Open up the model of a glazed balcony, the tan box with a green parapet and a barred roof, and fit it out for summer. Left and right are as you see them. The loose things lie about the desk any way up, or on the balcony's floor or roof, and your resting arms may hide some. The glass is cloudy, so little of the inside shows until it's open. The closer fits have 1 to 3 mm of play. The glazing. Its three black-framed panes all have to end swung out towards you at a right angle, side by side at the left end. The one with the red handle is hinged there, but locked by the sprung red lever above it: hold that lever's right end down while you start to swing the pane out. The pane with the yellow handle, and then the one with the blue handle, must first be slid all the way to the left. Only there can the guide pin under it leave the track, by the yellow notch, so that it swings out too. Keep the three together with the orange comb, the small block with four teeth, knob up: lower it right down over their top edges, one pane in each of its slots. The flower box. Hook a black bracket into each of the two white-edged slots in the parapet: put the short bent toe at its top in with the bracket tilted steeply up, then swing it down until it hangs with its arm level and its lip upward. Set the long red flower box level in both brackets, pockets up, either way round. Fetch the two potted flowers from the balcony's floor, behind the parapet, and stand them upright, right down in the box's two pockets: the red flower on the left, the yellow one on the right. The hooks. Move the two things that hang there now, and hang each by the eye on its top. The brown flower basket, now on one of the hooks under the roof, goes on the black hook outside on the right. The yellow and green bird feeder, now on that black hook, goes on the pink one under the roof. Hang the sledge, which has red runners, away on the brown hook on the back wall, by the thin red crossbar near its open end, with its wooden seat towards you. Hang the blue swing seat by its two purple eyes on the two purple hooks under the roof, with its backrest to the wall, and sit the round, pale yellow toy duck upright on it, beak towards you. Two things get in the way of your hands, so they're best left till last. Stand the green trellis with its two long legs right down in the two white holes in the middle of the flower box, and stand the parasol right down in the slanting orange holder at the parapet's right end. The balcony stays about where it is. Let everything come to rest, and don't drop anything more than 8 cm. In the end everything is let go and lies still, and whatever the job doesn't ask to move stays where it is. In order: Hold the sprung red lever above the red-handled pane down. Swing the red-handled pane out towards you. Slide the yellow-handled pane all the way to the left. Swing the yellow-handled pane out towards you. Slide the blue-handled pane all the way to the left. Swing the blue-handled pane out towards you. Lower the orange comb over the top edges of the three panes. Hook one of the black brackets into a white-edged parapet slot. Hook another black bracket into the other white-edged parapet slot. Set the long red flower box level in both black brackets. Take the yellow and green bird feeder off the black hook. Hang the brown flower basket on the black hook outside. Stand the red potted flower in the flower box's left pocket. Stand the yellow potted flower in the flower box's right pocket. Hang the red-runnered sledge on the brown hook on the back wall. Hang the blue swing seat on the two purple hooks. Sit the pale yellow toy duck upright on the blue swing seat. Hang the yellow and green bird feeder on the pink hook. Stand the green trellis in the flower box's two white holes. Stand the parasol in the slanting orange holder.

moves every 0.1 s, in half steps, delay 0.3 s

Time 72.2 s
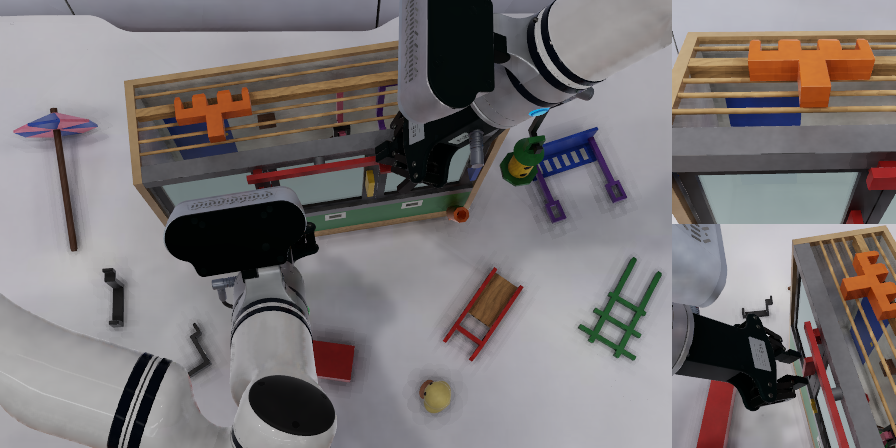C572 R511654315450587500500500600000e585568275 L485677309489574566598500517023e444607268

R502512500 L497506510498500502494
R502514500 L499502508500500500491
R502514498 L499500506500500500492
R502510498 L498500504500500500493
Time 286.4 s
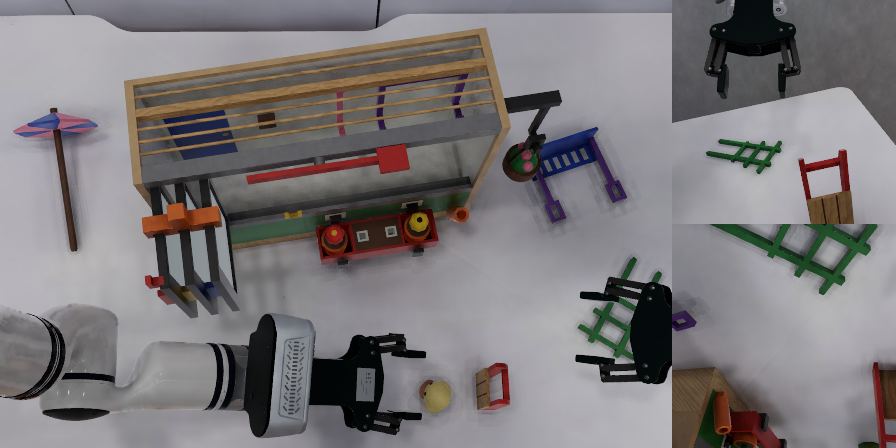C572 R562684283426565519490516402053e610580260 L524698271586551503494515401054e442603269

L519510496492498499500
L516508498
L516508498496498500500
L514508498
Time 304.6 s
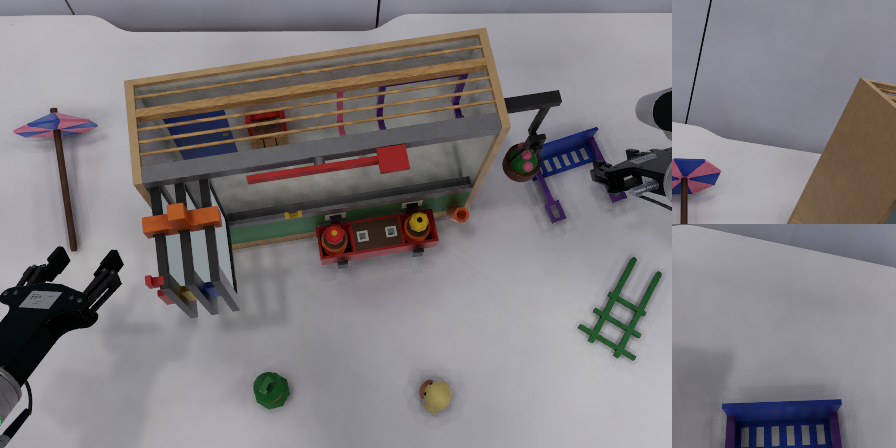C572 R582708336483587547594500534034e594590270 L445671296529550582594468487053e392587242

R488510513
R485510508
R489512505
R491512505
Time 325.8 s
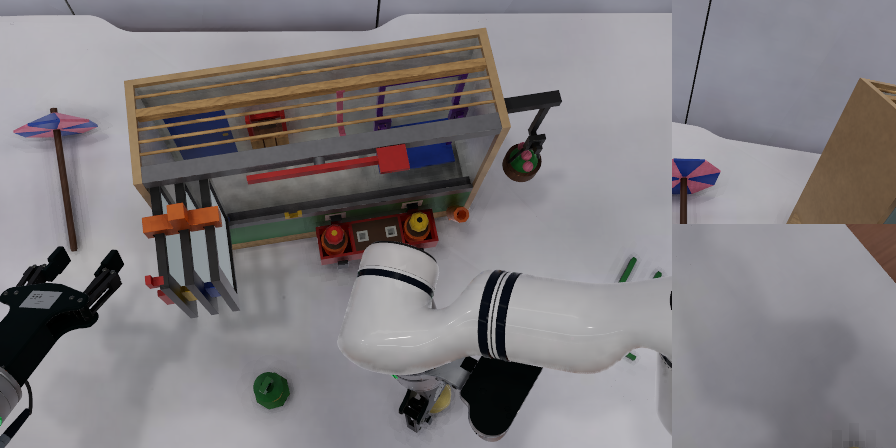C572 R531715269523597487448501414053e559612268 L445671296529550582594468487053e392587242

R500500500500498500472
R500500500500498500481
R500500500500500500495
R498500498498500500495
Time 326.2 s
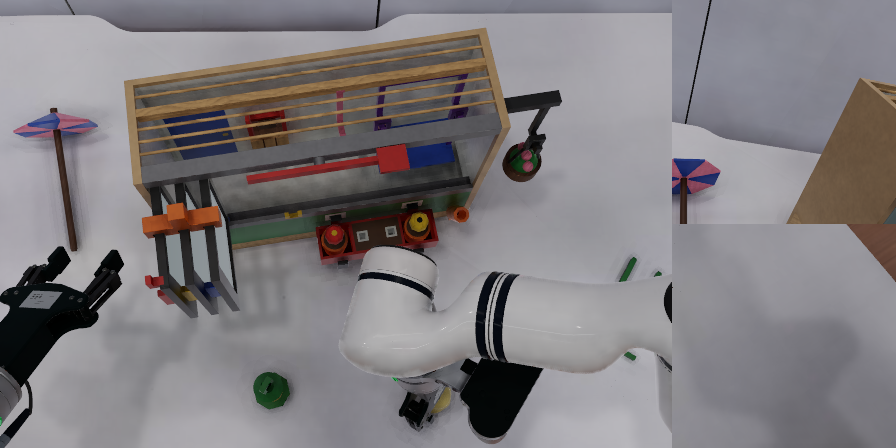C572 R531716269523597487448501414038e558612269 L445671296529550582594468487053e392587242

R498500498498500500495
R498500498500500500505
hold
R502488500
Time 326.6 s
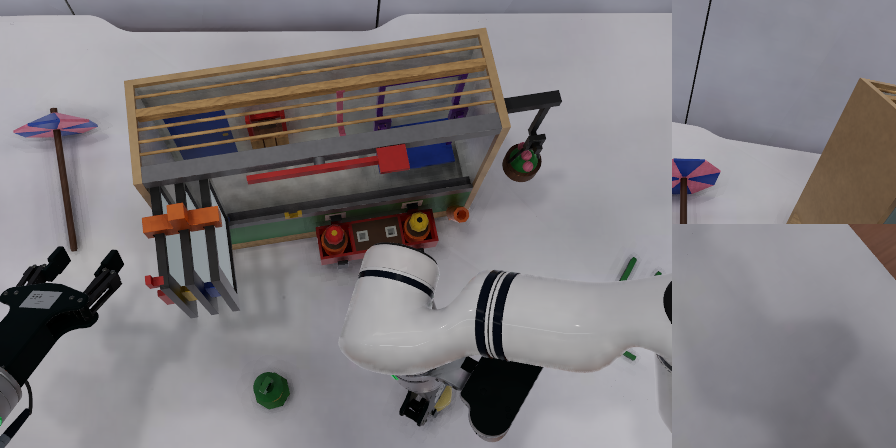C572 R531716269523596487449500414031e558612269 L445671296529550582594468487053e392587242

R502476500
R502462504
R502458504
R504474504
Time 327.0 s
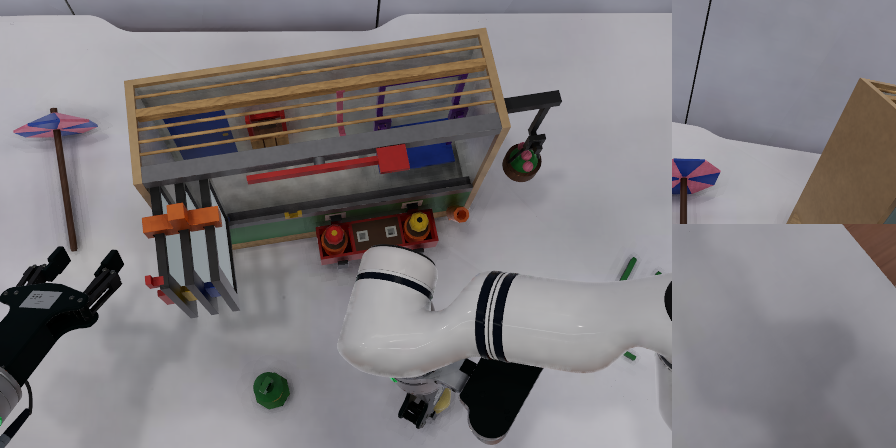C572 R530715268523596487449500414031e558611269 L445671296529550582594468487053e392587242

R504490504
hold
hold
hold
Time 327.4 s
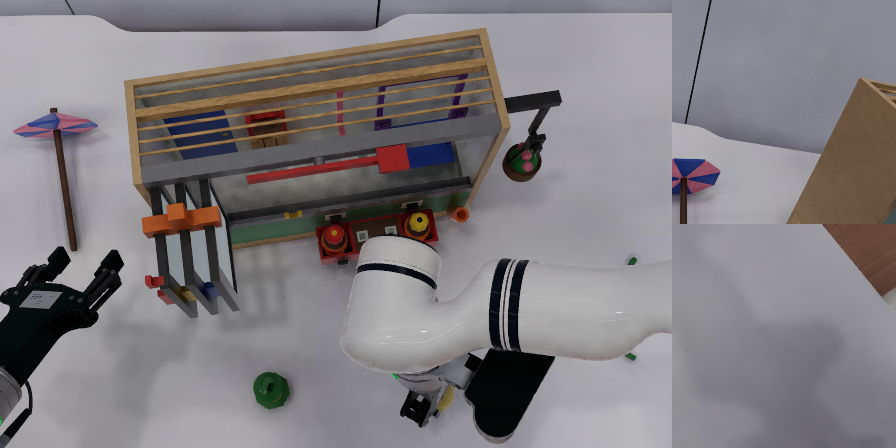C572 R530709268523596487449500414031e560608271 L445671296529550582594468487053e392587242

hold
R502490504500494502500
R503480508500486504500
R506482517499476506500
R510488521499468506500
R509496523501466506500
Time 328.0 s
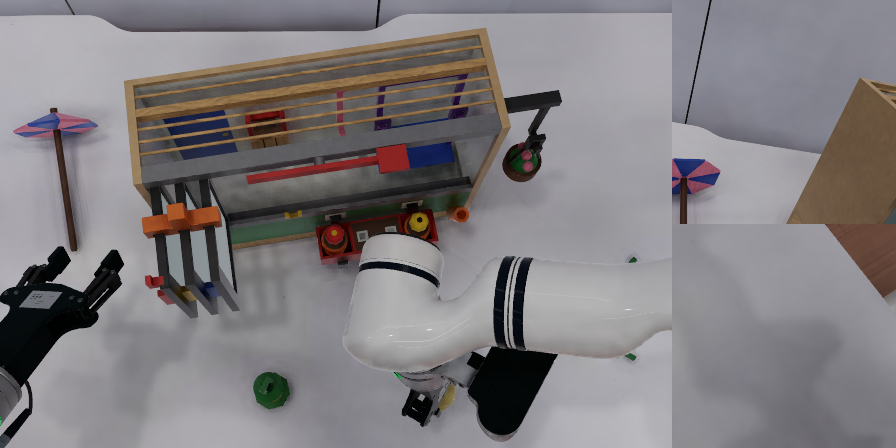C572 R530707269522597487452500412031e561607271 L445671296529550582594468487053e392587242

R509500523501464508500
R509502523501464508500
R511504523501464506500
R509506523501464506500
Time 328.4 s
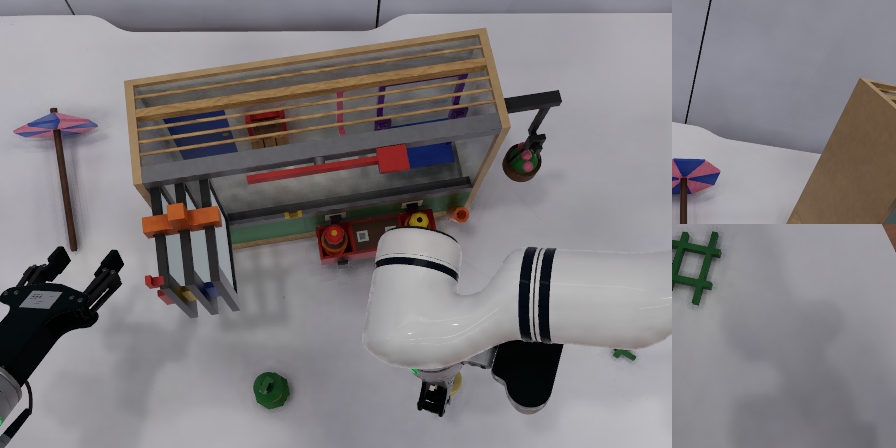C572 R532705272520598492474497403031e564605273 L445671296529550582594468487053e392587242

R509506523501464506500
R511504523502464504500
R512504521502464504500
R510504521502464504500
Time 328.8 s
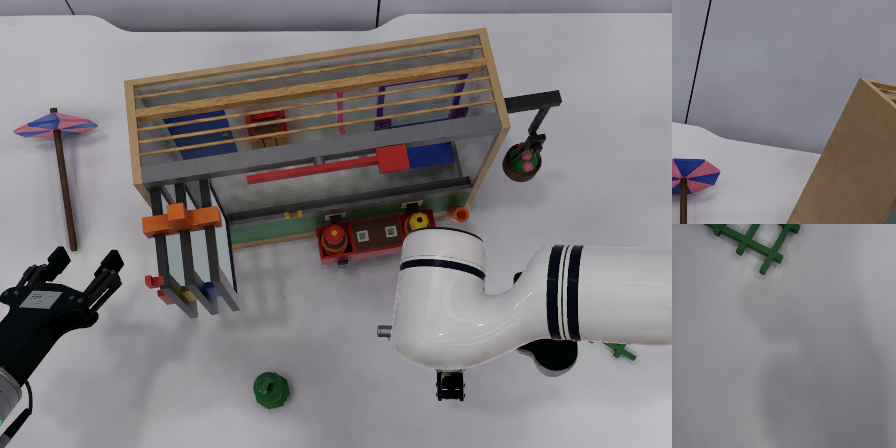C572 R534706277517599497502497400031e568603274 L445671296529550582594468487053e392587242

R509504523502464504500
R509504523502464502500
R511504523504464502500
R510502521504464502500
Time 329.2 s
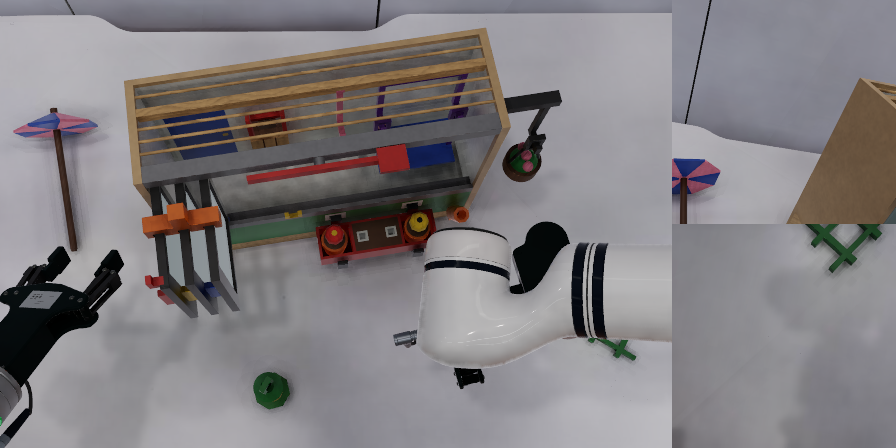C572 R536707281514599502529498404031e571601274 L445671296529550582594468487053e392587242

R509502523504464502500
R509502523504464500500
R509502523504464500500
R510500521504462500500
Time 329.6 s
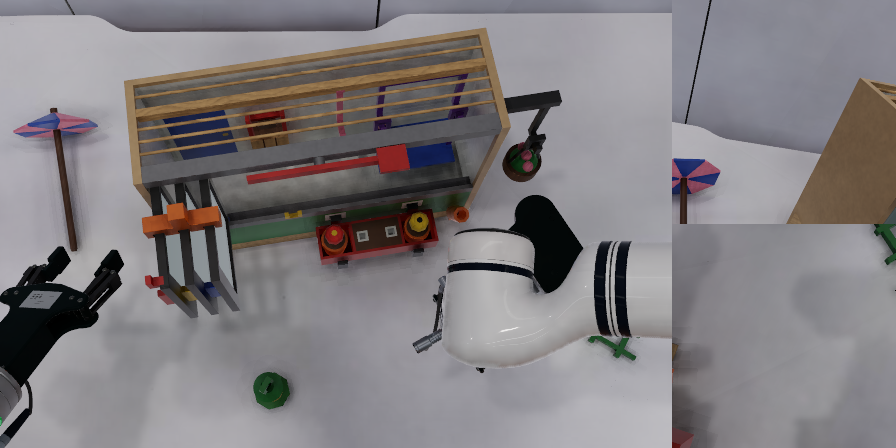C572 R537707286511599508554500416031e574599274 L445671296529550582594468487053e392587242

R509500523504462500500
R509500523504464500500
R509500523504464498500
R512500521506464499500
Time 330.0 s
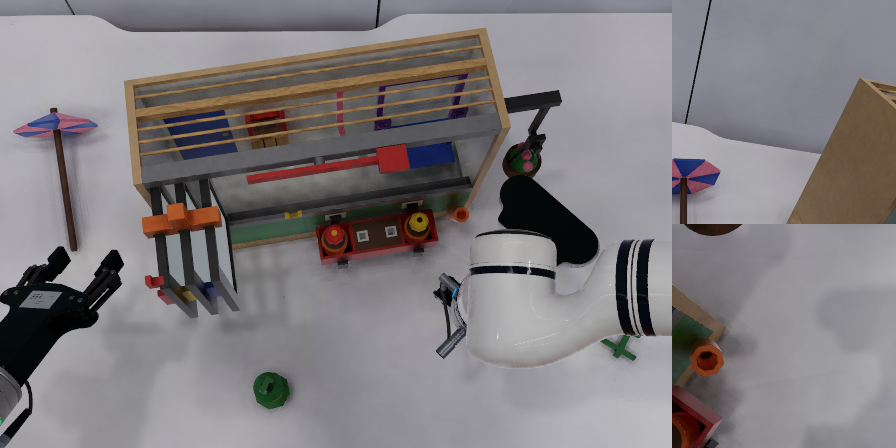C572 R539708290508599513576502435031e577597275 L445671296529550582594468487053e392587242

R509498523506464499500
R509500523506464499500
R509500523506464497500
R507502523506462497500
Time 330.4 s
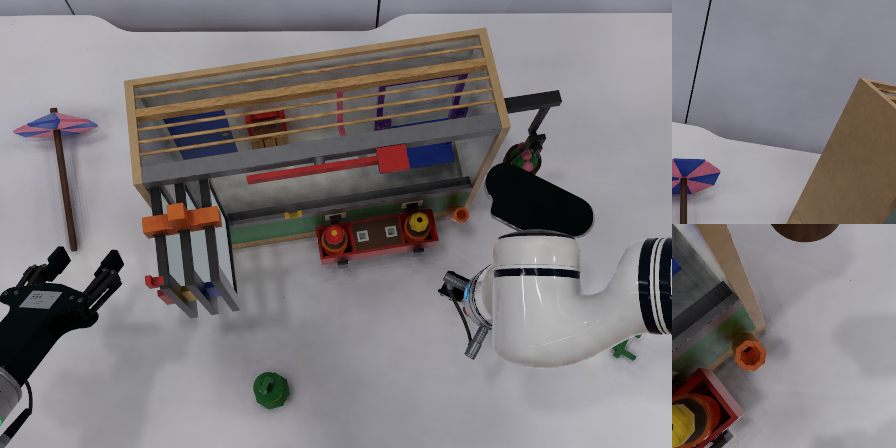C572 R541708294505598518591503458031e579595275 L445671296529550582594468487053e392587242

R507504523506462497500
R508510521506468497500
R506516519506472497500
R503522510502484498500
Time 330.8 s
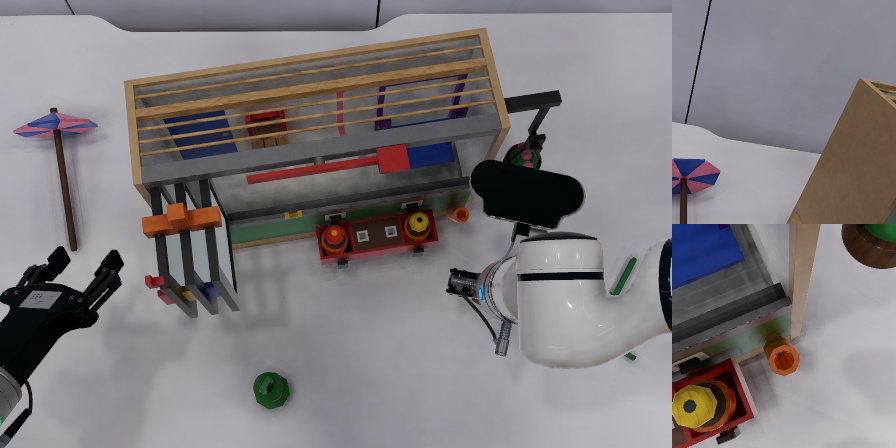C572 R543708298502597523599502485031e581593275 L445671296529550582594468487053e392587242

R500522502
R498520498
R498518496
R496516496
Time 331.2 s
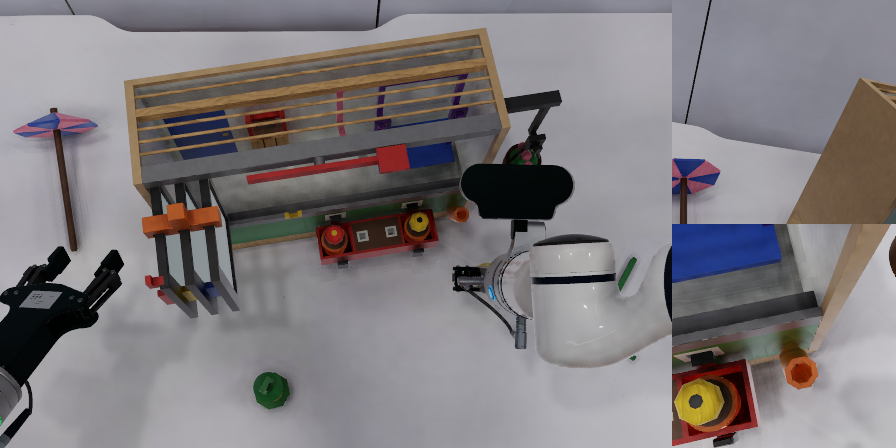C572 R544711302500597526600500500031e581594275 L445671296529550582594468487053e392587242

R498516496
R498518496
R498514496
R496508496
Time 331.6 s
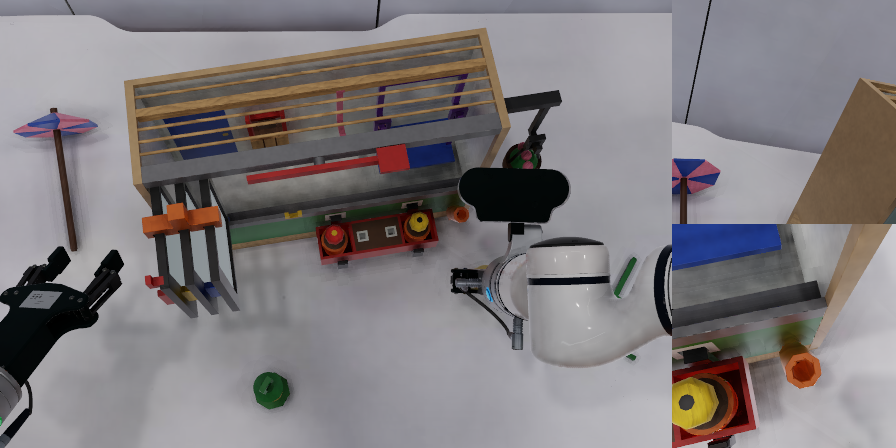C572 R544714302500597526600500500031e580596274 L445671296529550582594468487053e392587242

R498504498
hold
hold
hold
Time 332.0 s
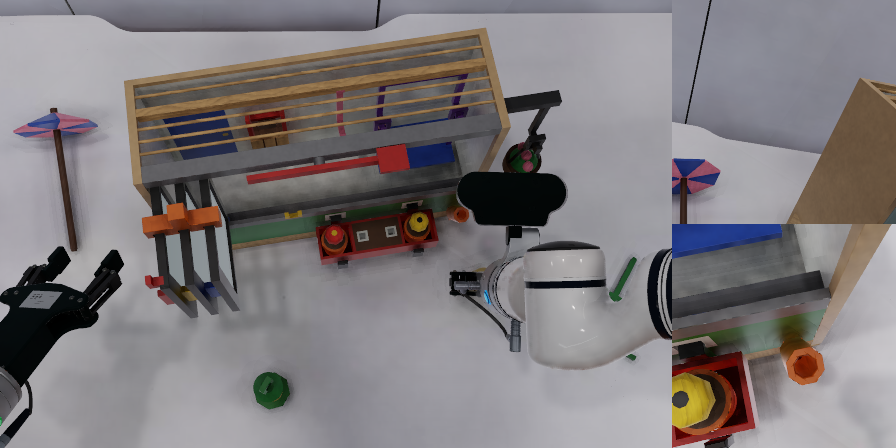C572 R544716302500597526600500500031e580597274 L445671296529550582594468487053e392587242

hold
hold
R500500500502498500524
R500500500502498500524
R500500498500500500517
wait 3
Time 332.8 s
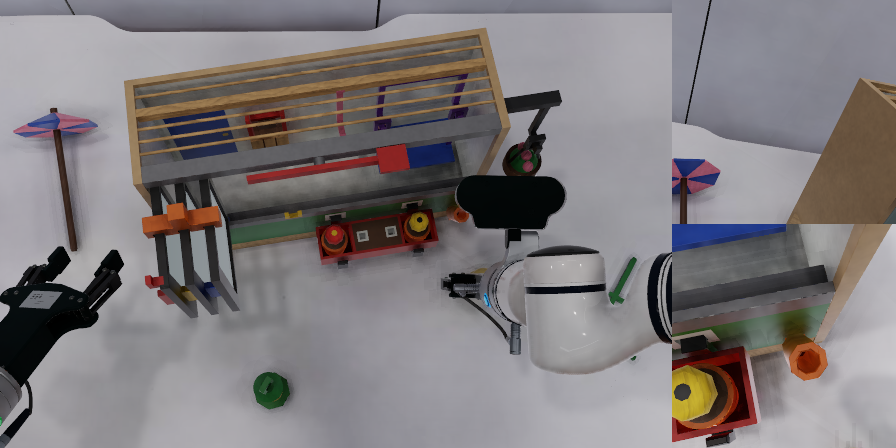C572 R544716301499597526600500501052e580598274 L445671296529550582594468487053e392587242

hold
hold
hold
R500496500
R500492500
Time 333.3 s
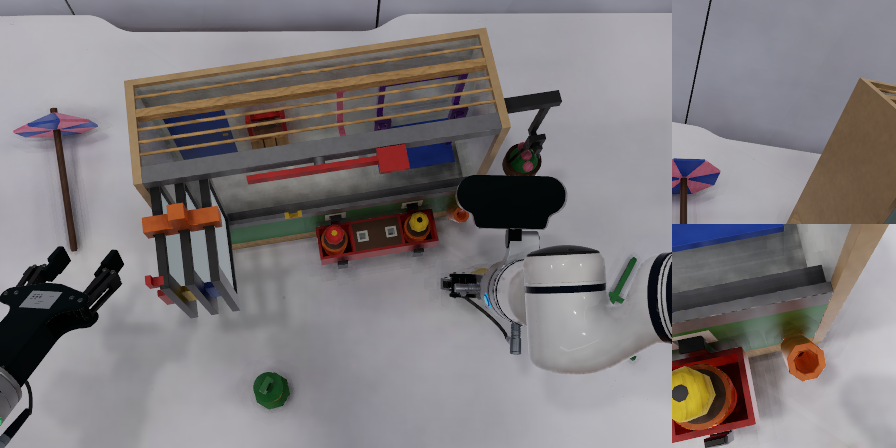C572 R544716301500597526600500501053e580598274 L445671296529550582594468487053e392587242

R500490500
R500490498
R500486498
R502484498
R502480498
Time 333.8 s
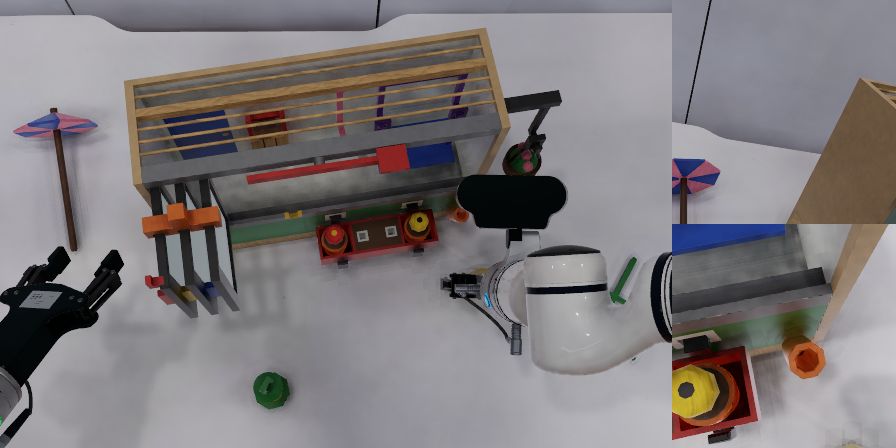C572 R544715301500597526600500501053e580597274 L445671296529550582594468487053e392587242

R503478494502500500500
R501484494512500499500
R503494492520500498500
R500502480528496499500
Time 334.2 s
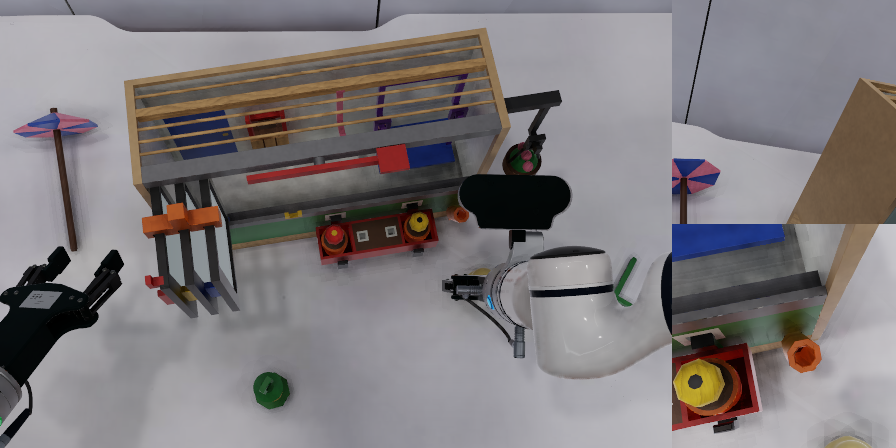C572 R544711300499597526600500501053e582595274 L445671296529550582594468487053e392587242

R497504472532496502500
R494502463534496502500
R494498463532498502500
R491500469518498502500
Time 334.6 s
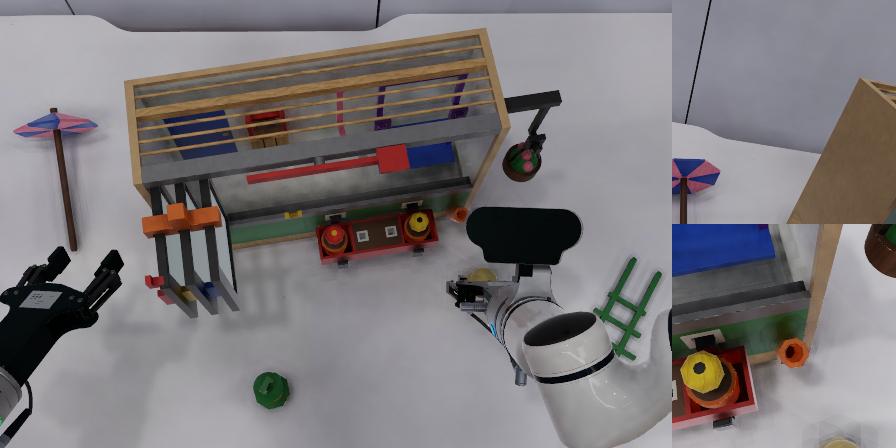C572 R545709299500590543600500500053e584600271 L445671296529550582594468487053e392587242

R491500475518498502500
R496498481522500500500
R493502477518500500500
R493506493512500501500
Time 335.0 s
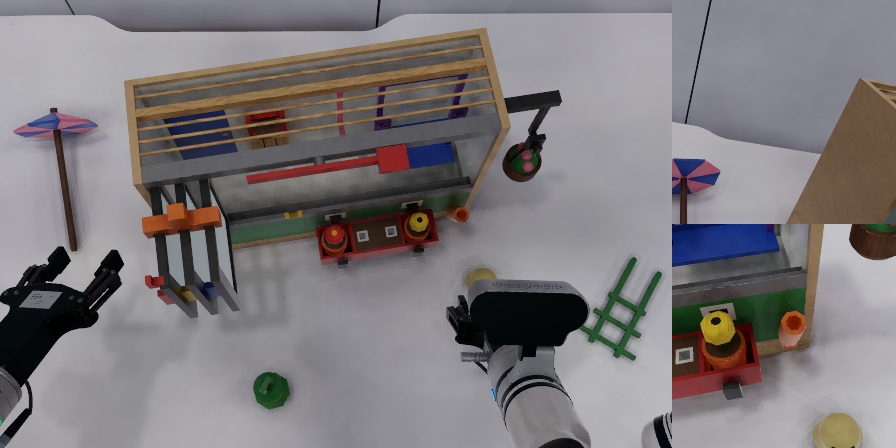C572 R544709294499580560600500501053e584613264 L445671296529550582594468487053e392587242

R496510504506500501500
R499510508506500501500
R497512508506500501500
R498508502
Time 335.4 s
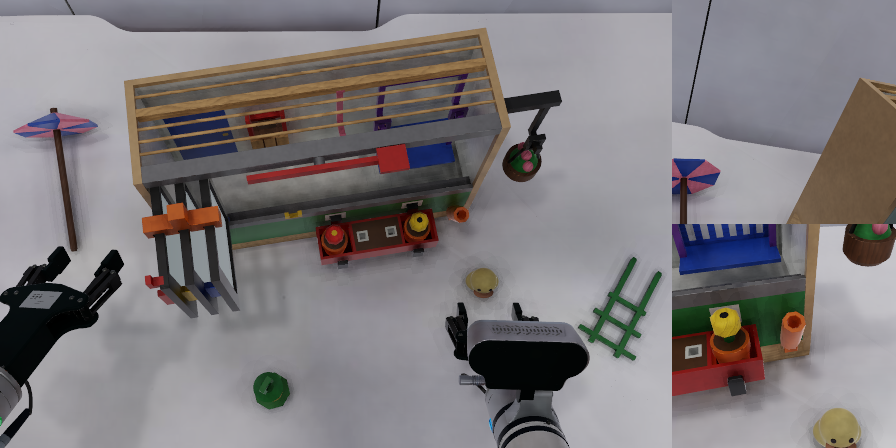C572 R544709292499573569600500501053e582620259 L445671296529550582594468487053e392587242

R496504498
R498502496
R498502498
R498502498
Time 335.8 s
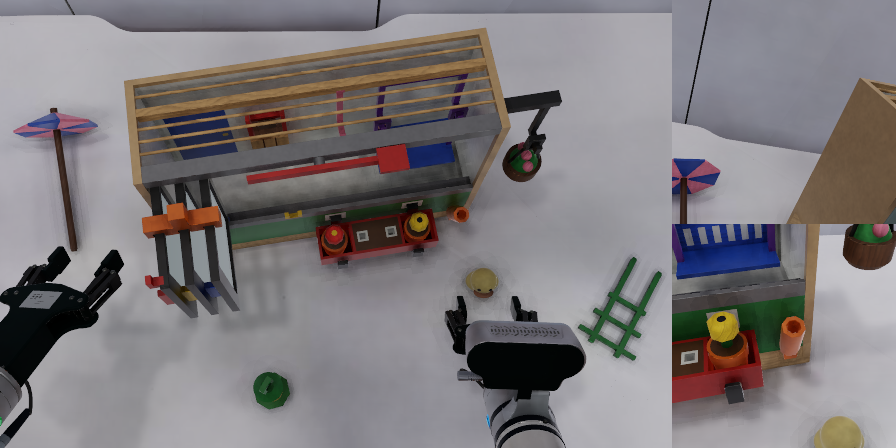C572 R544710294499570571600500501053e581621258 L445671296529550582594468487053e392587242

R498502498
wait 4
R501502506
R500504514
R501504526500502500500
R502506534
R502512532
R503514527
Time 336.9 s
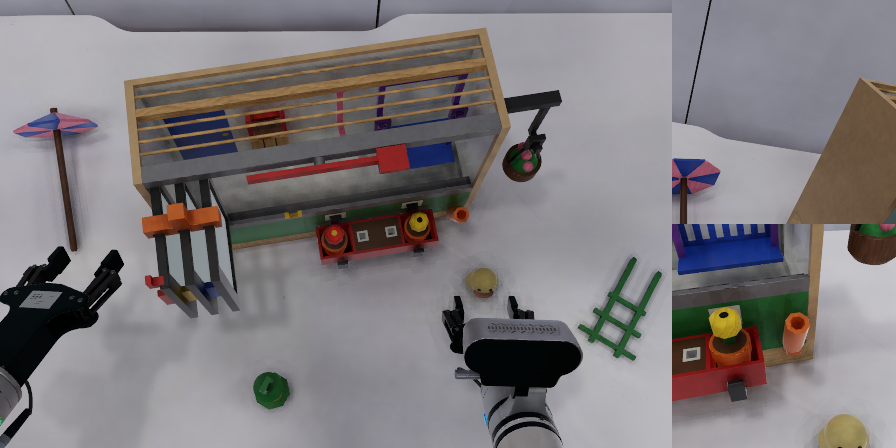C572 R543711295499571571600501501053e581621258 L445671296529550582594468487053e392587242

R502514518
R498512516
R497506510
R498500504
